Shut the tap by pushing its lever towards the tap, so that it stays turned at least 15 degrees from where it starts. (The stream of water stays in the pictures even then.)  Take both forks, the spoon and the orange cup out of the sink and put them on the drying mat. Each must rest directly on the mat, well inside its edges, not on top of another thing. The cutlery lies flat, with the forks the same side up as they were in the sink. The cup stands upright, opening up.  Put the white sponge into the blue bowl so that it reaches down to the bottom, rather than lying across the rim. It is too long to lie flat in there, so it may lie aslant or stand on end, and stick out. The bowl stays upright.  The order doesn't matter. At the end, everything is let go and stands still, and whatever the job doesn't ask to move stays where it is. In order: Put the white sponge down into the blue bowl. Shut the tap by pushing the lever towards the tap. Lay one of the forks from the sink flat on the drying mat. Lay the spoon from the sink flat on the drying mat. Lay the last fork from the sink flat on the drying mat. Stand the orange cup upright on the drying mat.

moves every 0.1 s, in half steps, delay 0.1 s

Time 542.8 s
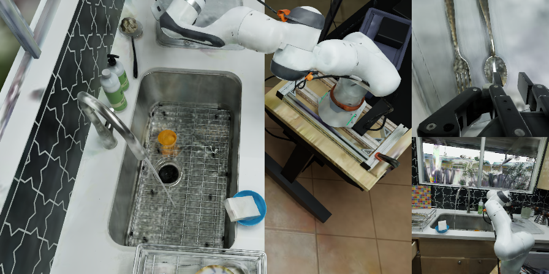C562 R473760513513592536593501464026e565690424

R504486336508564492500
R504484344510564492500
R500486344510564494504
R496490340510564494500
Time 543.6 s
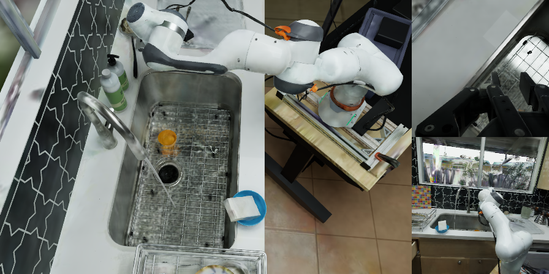C562 R473758458533593519556497417030e565694416

R526554376510578492500
R534566389510578492500
R545576403510580490500
R555584409508580490500
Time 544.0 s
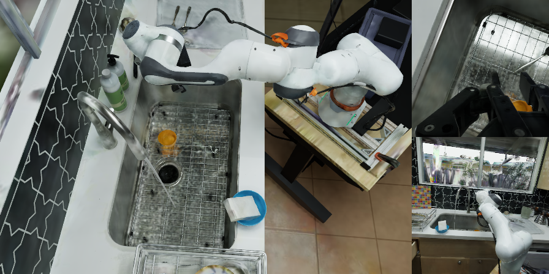C562 R475765437538592506523497403030e564697413

R565592417506580490500
R565600427506580494500
R567602433508580494500
R571600437508582496500
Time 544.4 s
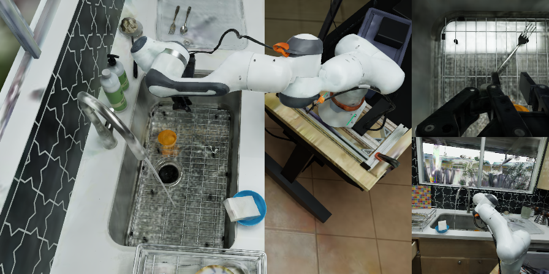C562 R481779424541591492487497401030e567698405

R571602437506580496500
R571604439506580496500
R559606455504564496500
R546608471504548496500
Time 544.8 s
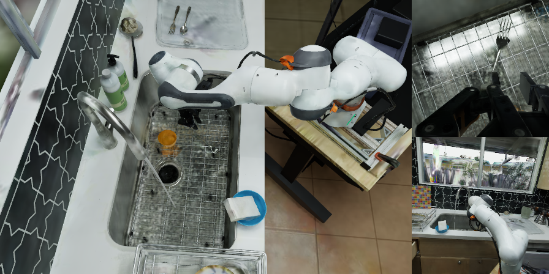C562 R489796413536591478453497412030e573698395

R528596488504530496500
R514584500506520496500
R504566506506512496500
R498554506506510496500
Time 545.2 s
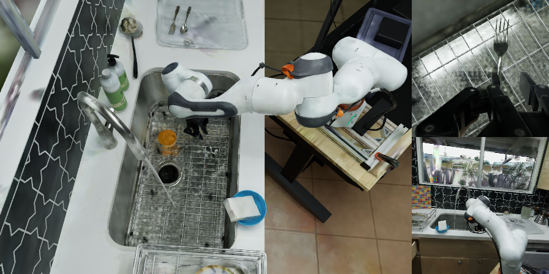C562 R494810410533591473442497419030e575700391

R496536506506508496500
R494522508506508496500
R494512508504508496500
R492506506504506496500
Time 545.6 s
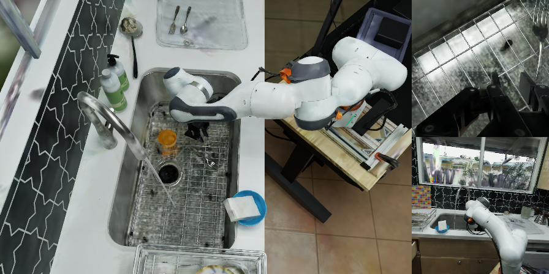C562 R495815410533591474441498419030e574703390

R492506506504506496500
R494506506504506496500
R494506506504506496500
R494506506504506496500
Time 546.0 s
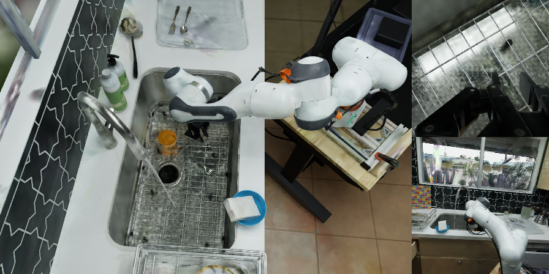C562 R495815410533591474441498419030e574703390

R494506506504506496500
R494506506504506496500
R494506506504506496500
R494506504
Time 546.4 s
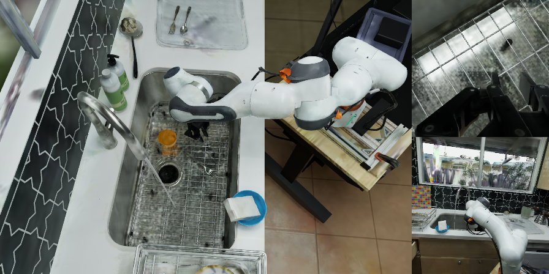C562 R495815410533591473439498420030e574703390

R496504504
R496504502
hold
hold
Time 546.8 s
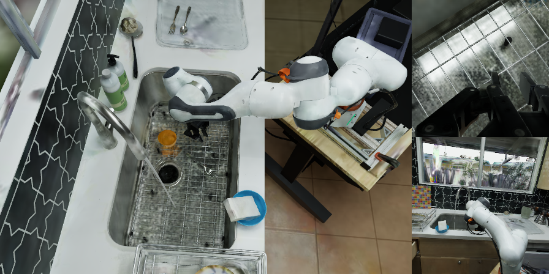C562 R494816410533591473438499421030e574704391

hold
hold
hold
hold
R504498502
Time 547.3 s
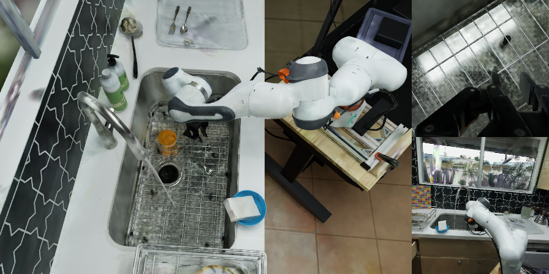C562 R493816410533591474438499421030e573704391

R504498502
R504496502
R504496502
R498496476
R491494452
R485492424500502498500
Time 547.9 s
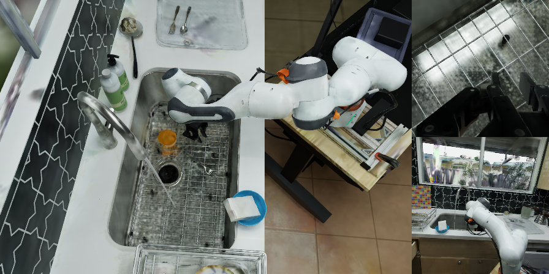C562 R493816409533591474438500422030e573704391

R483492408
R485492408
R487492412
R489496428502502500500
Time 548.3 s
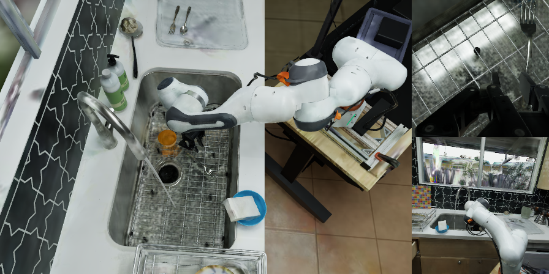C562 R489815397533591473437500422030e574705390

R491498444
R495502466
R500504482
R504504492
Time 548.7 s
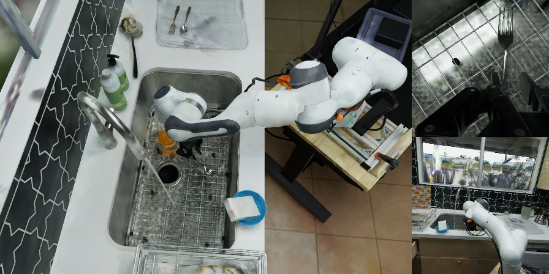C562 R487814389533591474437501422030e574706389

R504502494
R504502494
R504500494
R504500494
R504500494
R504500494
R504500494
R504500492
R504500494
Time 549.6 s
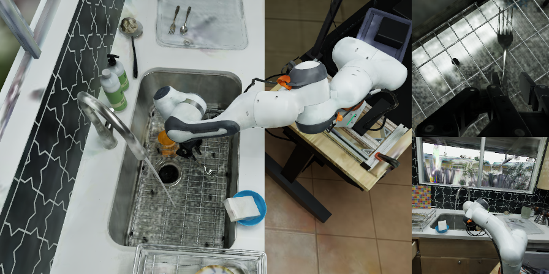C562 R487815389533591474437501422030e574706389

R504500496
R504500496
R504500498
R504500498
R504500498
R504500498
R504500498
R504498498
R504498500
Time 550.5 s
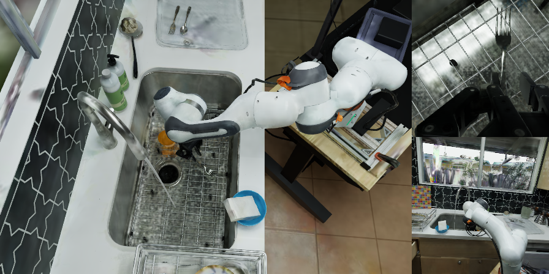C562 R487815388532591474437500423030e574706388

R504498500
R504498502
R504498502
R504498502
R504498502
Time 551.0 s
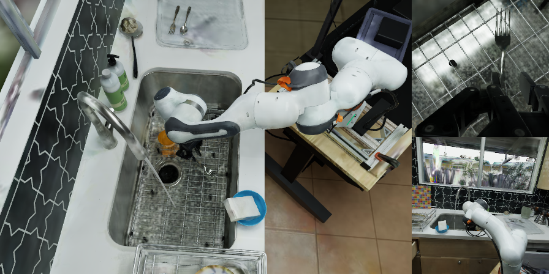C562 R487815388532591474437500423030e575707388

R504498502
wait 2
R502516498
R500534498
R500546496
R498552496
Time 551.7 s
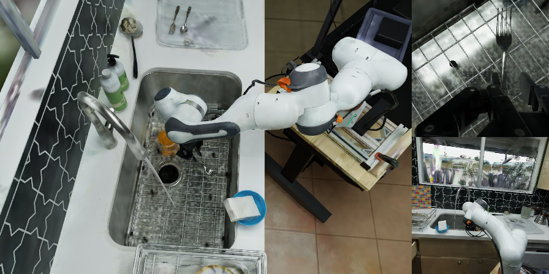C562 R488816388533591474436501423030e575708388

R494550494
R488544494
R482536494
R480530496
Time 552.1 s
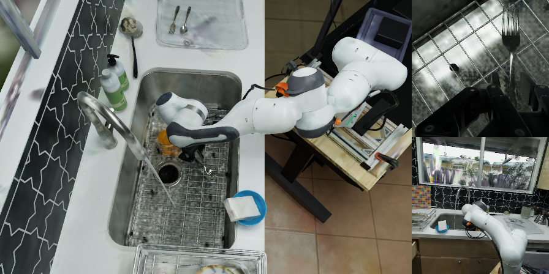C562 R490823388535590474436502423030e574711387

R478522496
R478514496
R478510496496500504500
R478508496496500504500
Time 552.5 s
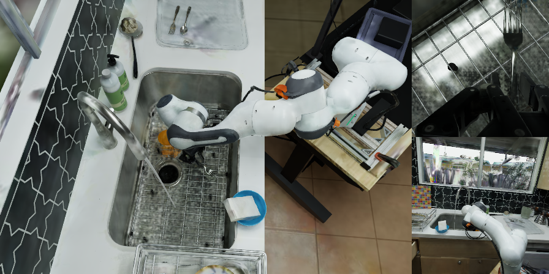C562 R490825388535590475436503423030e574713387

R478508496496500504470
R478510496496500504470
R480510496496498504473
R482508498498500504483
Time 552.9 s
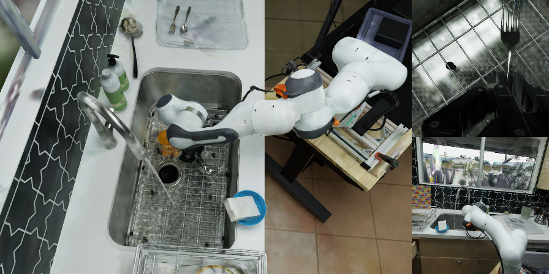C562 R490825388534590474436502423015e574713387

R484508498498498504487
R486508498498498504487
R488506498498498504487
R488508498
R488508498
R488508498
R488508498
R488508498
R490508500
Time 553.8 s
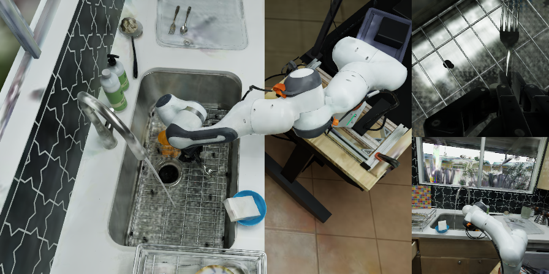C562 R489825387534590473436501423013e573713388

R492508500
R496508502
R500508502
R500508502
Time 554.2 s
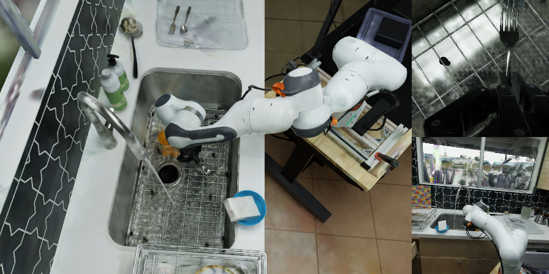C562 R487825387533590473436500423013e572713389

R502508502
R502508502
R502508502
R502506502
R502508502
R502506502
R502506502
R502474502
R502440502
R498396520502486500490
R499356538502474500490
R499336562502456498490
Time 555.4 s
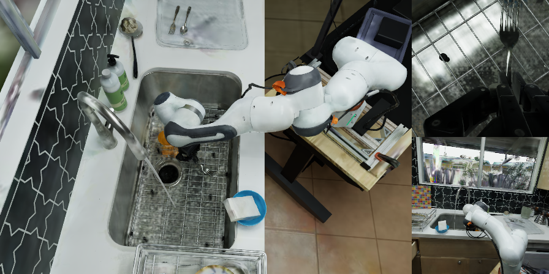C562 R485820388532591474438499421013e572711390

R499332578500442494490
R499340590500434492490
R495350598500432492490
R494356600502430492490
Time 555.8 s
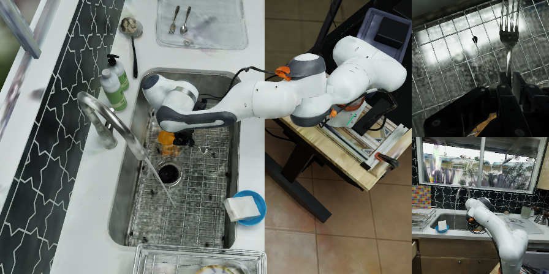C562 R482799399536592484462499407013e571703394

R496356600502428492490
R495358598504428492490
R498358600504428492490
R500366610506428492490
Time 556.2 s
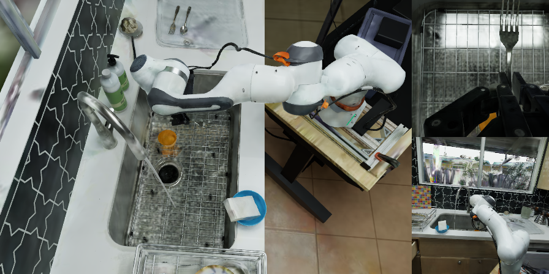C562 R478781414539592497497498400013e568700402

R504372620506428492490
R510388636506430490490
R518400646504432490490
R526424658504436490490
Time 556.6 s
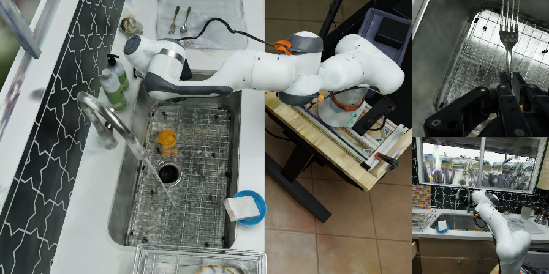C562 R475765433536592513534500406013e566696408

R530442664504440492490
R537464667502444494490
R545480667502448494490
R551486665500452494490
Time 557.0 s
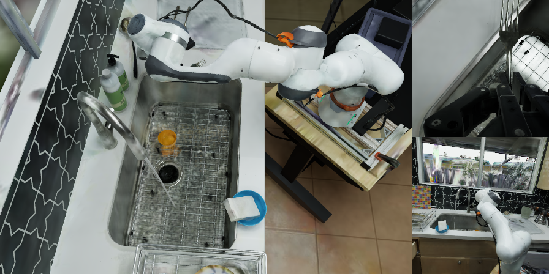C562 R475759459531591526562501421013e567693410

R554488661500452496490
R554488659500452496490
R554486657498452496490
R554486655498452496490
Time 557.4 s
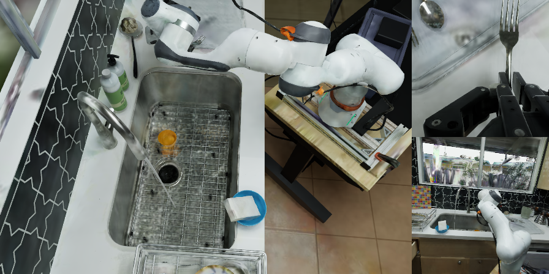C562 R478760486524591535579502439013e568690412

R552486657498452496490
R548486655496454496490
R546486651496456496490
R538502623496462498490
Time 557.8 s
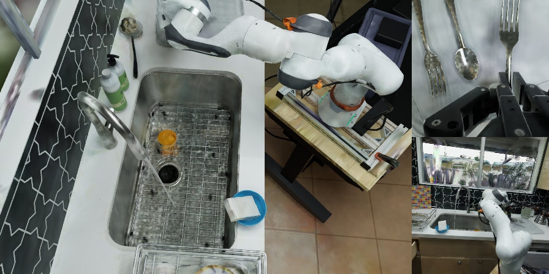C562 R482761513516590540592501460013e568687416

R531520596496470498490
R523532550494480498490
R516538518494488498490
R510532498496492500490
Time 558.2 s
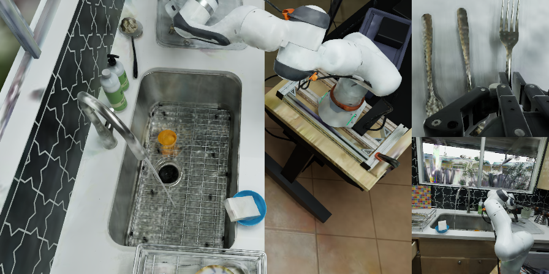C562 R486765530512590542596500473013e566687423

R508524490
R508510492
R510500496
R512498496498500500514
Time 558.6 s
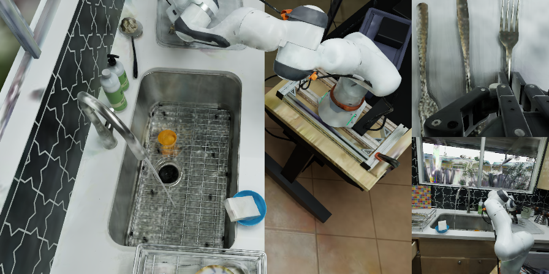C562 R485770529511590542597500475013e566687424

R512498496498500500514
R512498496498500500513
R512496498498500500505
R512494498
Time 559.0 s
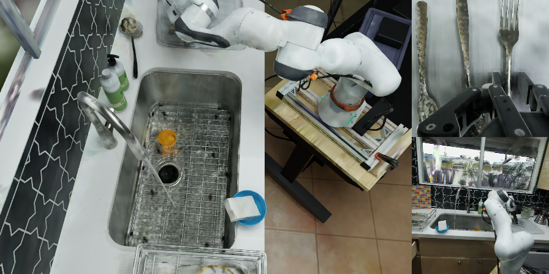C562 R485770529511590542597500475026e566687424

R510494498
R508494498
R508492498
R508492498
R508492498
R508492498
R508492498
R508492498
R508492496
R506494494
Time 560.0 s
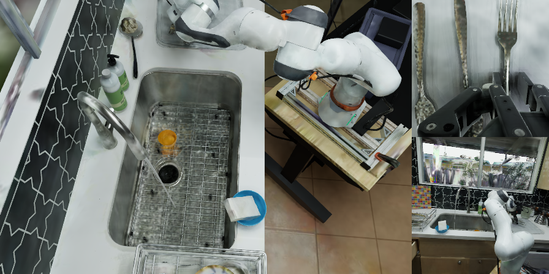C562 R486770530511590542597499475026e566687424

R504496492
R502496492
R502496492
R502496494
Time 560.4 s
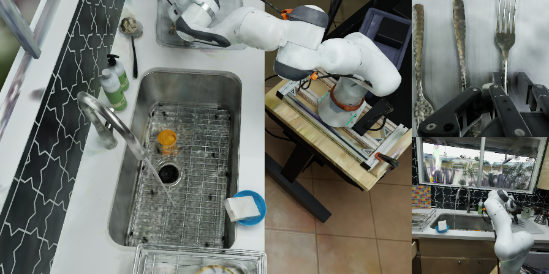C562 R486770530511590541597499475026e566687424

R502498494
R502498496
R500498496
R500498496
R500498496
R500498496
R500498496
R500498496
R500498496
R500498496
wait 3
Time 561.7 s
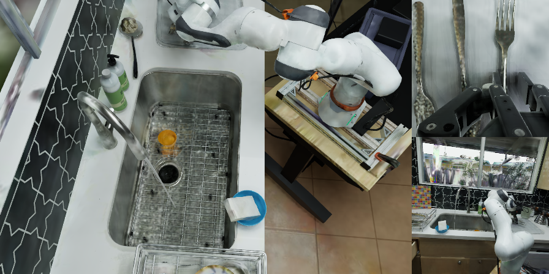C562 R487770529511591541597500475026e567686423

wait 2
R500466500
R500432498
R497426448
R494432398498500500500
R494456348500502498500
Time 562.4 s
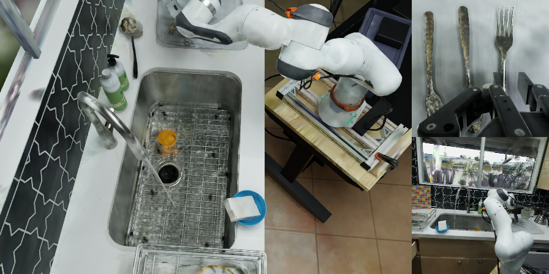C562 R485762527508590542597502476026e569684421

R499478324
R505490318504508498500
R507494324506508498500
R509492332508510498505
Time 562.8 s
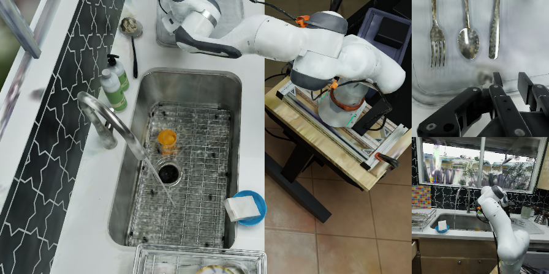C562 R482759500506591540597504478026e576680408

R510488338508510498505
R508486340508510498500
R504484342508510498500
R498490344508510500500
